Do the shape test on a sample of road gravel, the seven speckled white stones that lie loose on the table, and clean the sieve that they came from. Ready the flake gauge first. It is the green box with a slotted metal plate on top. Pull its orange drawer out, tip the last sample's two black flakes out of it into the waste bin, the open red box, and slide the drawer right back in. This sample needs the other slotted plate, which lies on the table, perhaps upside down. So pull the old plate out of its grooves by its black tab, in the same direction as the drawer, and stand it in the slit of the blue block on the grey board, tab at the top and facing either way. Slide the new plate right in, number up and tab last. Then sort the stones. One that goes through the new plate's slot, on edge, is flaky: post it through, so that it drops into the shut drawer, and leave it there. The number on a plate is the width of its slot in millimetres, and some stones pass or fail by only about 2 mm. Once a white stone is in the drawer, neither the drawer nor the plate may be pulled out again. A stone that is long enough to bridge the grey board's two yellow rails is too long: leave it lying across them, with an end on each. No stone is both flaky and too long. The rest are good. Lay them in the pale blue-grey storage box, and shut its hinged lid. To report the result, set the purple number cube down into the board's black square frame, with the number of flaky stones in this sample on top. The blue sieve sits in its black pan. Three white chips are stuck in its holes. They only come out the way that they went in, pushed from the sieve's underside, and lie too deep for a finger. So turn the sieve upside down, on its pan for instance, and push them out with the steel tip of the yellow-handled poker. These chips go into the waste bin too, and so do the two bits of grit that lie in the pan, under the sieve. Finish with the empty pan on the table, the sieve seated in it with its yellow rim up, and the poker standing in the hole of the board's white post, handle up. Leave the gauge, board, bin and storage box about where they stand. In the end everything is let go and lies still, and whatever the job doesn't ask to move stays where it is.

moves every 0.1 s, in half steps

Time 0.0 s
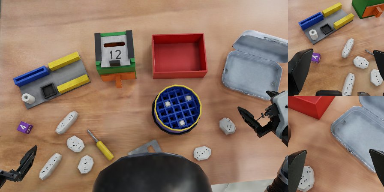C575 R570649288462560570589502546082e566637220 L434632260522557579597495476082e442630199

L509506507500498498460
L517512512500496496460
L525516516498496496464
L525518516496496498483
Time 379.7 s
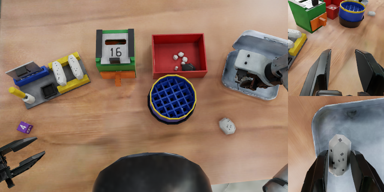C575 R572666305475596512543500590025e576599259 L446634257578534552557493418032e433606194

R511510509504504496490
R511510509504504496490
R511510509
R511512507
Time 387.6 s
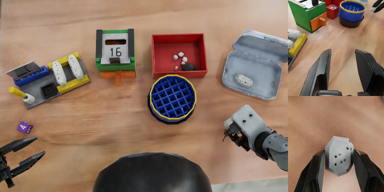C575 R560663273470585542578496563034e586583233 L446634257578534552557493418032e433606194

R490476503
R490494503
R495494506
R495494506
R493494505
R495494506
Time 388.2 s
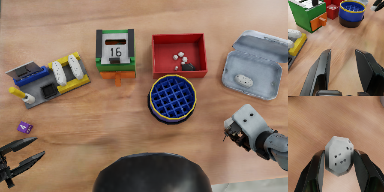C575 R559662273468585542578498563034e586582233 L446634257578534552557493418032e433606194

R495496506
R500498504
hold
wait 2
R520496518492504497490
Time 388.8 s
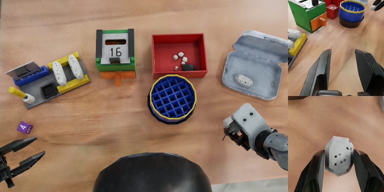C575 R559661274467585542578498563034e586582233 L446634257578534552557493418032e433606194

R541490538486506495490
R559484552486508495490
R563480554488510499490
R563476556492510501490
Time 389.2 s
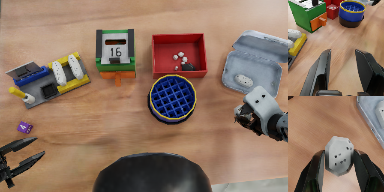C575 R567658282470588537580502561034e586582234 L446634257578534552557493418032e433606194

R544482540496508502490
R546480543504510504490
R550474549509514509490
R554468563515516509490
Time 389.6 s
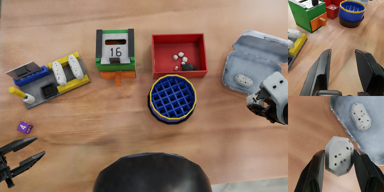C575 R575655289469586540583504556034e586584237 L446634257578534552557493418032e433606194

R554490567514522503490
R552514567508526497490
R548528563505526492490
R544518546505522492490
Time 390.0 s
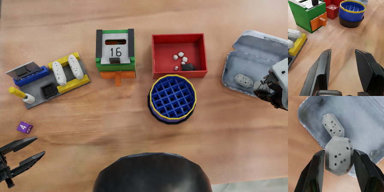C575 R581659299474585546589503546034e585590242 L446634257578534552557493418032e433606194

R537518534505518492490
R528520527505514494490
R520526524503512494490
R522520520503510494490
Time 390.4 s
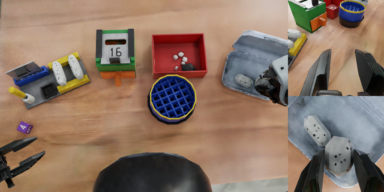C575 R584663303479585548592500540034e584594245 L446634257578534552557493418032e433606194

R519510514502508496490
R515508507502506498490
R510510505
R505512507
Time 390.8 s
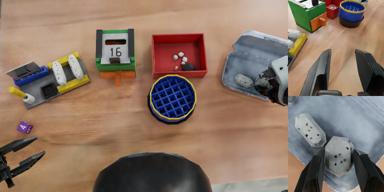C575 R585666303481585548593500538034e584597246 L446634257578534552557493418032e433606194

R507512507
R509510507
R510512505
R508506505
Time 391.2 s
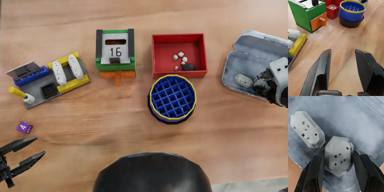C575 R585669303481585549593500537034e584599247 L446634257578534552557493418032e433606194

R508500505
R508496505
R508496505
R506496505
R506496505
R506496505
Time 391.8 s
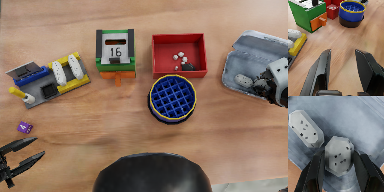C575 R585669303481585549593499537034e583599247 L446634257578534552557493418032e433606194

R506496505
R504498502
hold
hold
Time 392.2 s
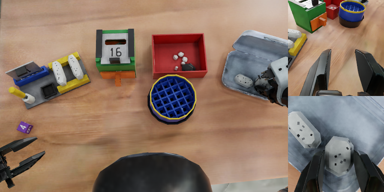C575 R586668304482585550593498537034e583599247 L446634257578534552557493418032e433606194

hold
R498500500500498500514
R498500500500498500508
R500484498500500500507
R501468492
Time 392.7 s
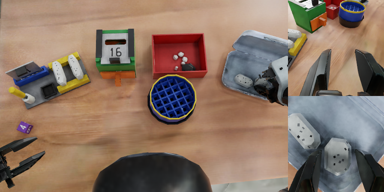C575 R586667304482585550593498537042e584597246 L446634257578534552557493418032e433606194

R506444482498496498500
R508428477498494496500
R524410464497482486500
R533404451494472477500
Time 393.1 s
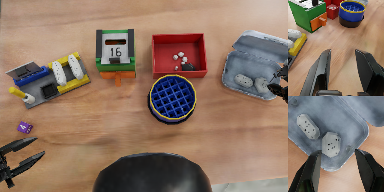C575 R591652300485585550591492541042e585588241 L446634257578534552557493418032e433606194

R523396466489470469460
R503394486485474464460
R473404526479488466471
R461414547473502465490
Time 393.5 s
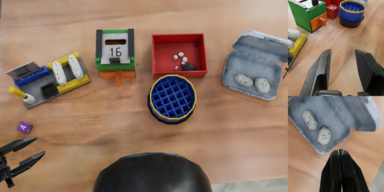C575 R588634301493591541581481556000e584582240 L446634257578534552557493418032e433606194

R458432558477514472500
R477444552486522475500
R486458545490526481500
R491474531491518485500
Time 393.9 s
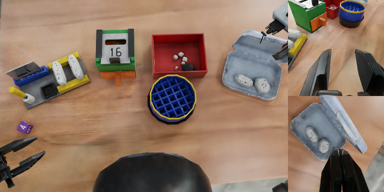C575 R579624312507594533581475553000e576583256 L446634257578534552557493418032e433606194

R496474542505522490500
R499472552518526496500
R496474546518520498500
R509482535526518504500
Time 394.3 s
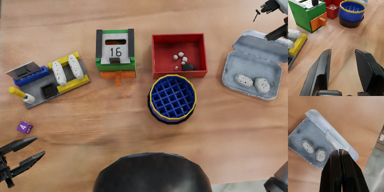C575 R579621319513591539587470540000e570583262 L446634257578534552557493418032e433606194

R517492530531516507500
R513502527539512516500
R510500525544508520500
R510502525548506523500
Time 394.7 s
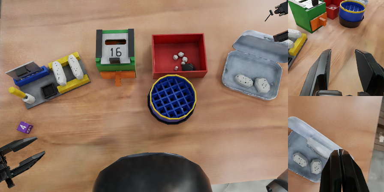C575 R585625321512584553593471524000e576589258 L446634257578534552557493418032e433606194

R501498532550504523500
R494510544540500518500
R491522551529498511500
R484518523524496502500
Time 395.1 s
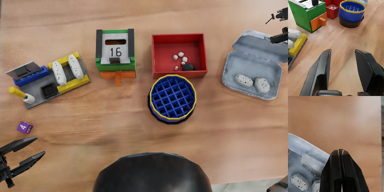C575 R585631326506574567595476518000e580596253 L446634257578534552557493418032e433606194

R484514482523498494500
R470496453515492495500
R451480449508486501500
R453484445502488502500
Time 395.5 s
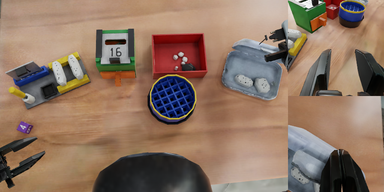C575 R584635318507571570594472518000e585599244 L446634257578534552557493418032e433606194

R458502438496488502500
R458512440496488504500e515472453
R461514446496488502500e512470457
R460524452496488504500
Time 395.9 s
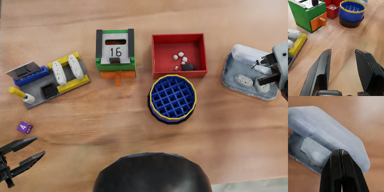C575 R580641305504576565593474525000e588595235 L446634257578534552557493418032e433606194

R460534456494488503500
R468540461494488501500
R473542465494488501500
R482532478496492502500
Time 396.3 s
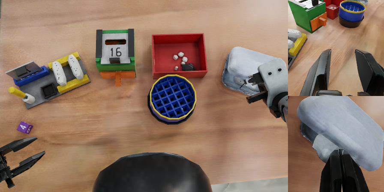C575 R575649297499580560592478531000e589596232 L446634257578534552557493418032e433606194

R489530485498492500500
R489534487496494500500
R490538483494494497500
R491532485494494497500
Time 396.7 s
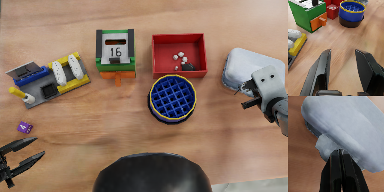C575 R574654295498582558592479534000e589599231 L446634257578534552557493418032e433606194

R495528487494494497500
R495522491496494500500
R497520494
R499518494496496498500
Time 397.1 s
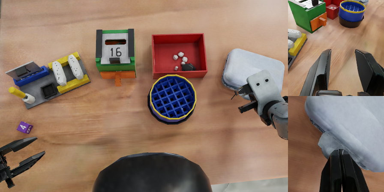C575 R573658294496583556591479537000e588601231 L446634257578534552557493418032e433606194

R499516494
R499516494496496498500
R499516492
R499510494
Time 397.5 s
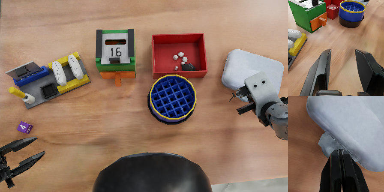C575 R573660293496584554590479538000e588602232 L446634257578534552557493418032e433606194

R498504496
hold
hold
R498506498
R498510498
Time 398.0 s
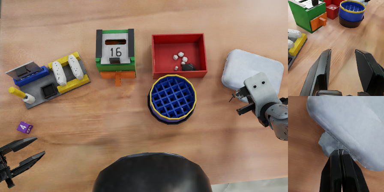C575 R573661293496584554590479539000e588602232 L446634257578534552557493418032e433606194

R500514498
R500514500
R498510502
R498512500
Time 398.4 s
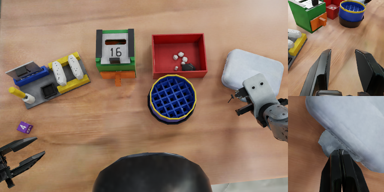C575 R573663293497584554590479538000e588604232 L446634257578534552557493418032e433606194

R498516498
R500500500
R500500500500500500500
hold
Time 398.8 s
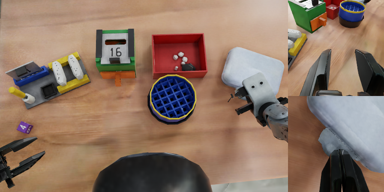C575 R573663294497583555590478539000e588604232 L446634257578534552557493418032e433606194

hold
hold
R498502498
R498494498 L491508505502498502513
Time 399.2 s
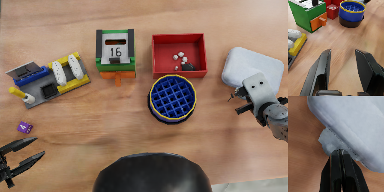C575 R573663294497583556590478538000e588604232 L446634258578534552558493419034e433607194

R498486498 L485516511504494502513
R498478498 L479524512506490505508
R498470502 L477528510504488504500
R498476502 L483522506502492504500
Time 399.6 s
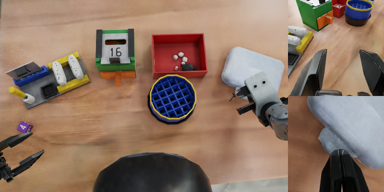C575 R573660293497584555590478538000e588602231 L443637259575533557562496421044e433609195

R490476501504500504500 L483522506502492502500
R484474498507502511500 L481522506502492502500e495502508
R478468498509502513500 L477526508502488502500e497504508
R476464504513502513500 L479524506502490502500
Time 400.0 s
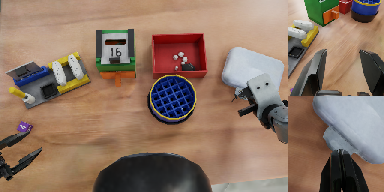C575 R571658292494582556592483536000e589601229 L439641261571534561566498425044e433610196

R469472505515502515500 L479522508504488500500
R468482503514502519500 L477524506502490502500
R464488503516502524500 L475528506500488502500
R470490501514502519500 L480524504500490502500
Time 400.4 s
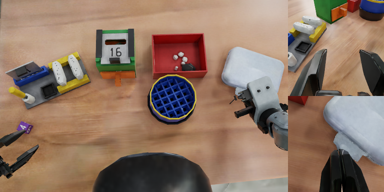C575 R567656291487578562594491532000e589602225 L436644262567533567571499429044e433614197

R466490499514502519500 L480524504500490502500
R464490499516502520500 L480526502500490502500
R462490496518504524500 L478528502500488500500
R472490499514502517500 L484522500498492500500e497502508
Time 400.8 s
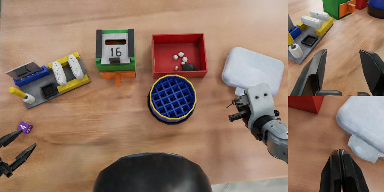C575 R562656290479571567596502528000e588606220 L432648263562533571575500434044e433617198

R472488499514500517500 L484520502498492500500e495502510
R468488495516498520500 L482520504500490500500
R461490490518498524500 L476522504502486498500
R461486490520498524500 L476524504500488498500
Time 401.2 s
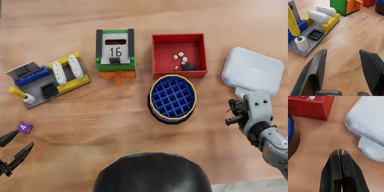C575 R557655288473562574596511526000e587610215 L428651264558532575579500439044e433618200

R459486490522496526500 L480524502498488500500
R461488486520494526500 L484522502498490500500
R471478485522486524500 L482522502500488498500
R482472480524480522500 L479522506500488498500
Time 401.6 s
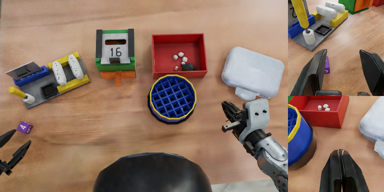C575 R553653286461548579592522532000e584613209 L425654265552531580584499446044e434621201

R489476485519484516500 L484520502498492500500
R499474490515484507500 L490516501498494500500
R505474486510482503500 L494512501
R514474483508480499500 L494512503500496500500
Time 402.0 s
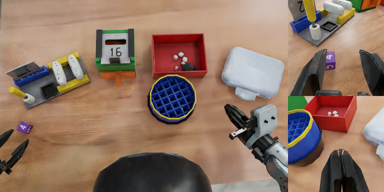C575 R553649283452540578588524542000e583612206 L422657265548530582586498450044e434623203

R516472483508478499500 L492512503500496500500
R511478489506482499500 L496510502
R509480485506484499500 L496510500498496500500
R508478479506484499500 L496508502
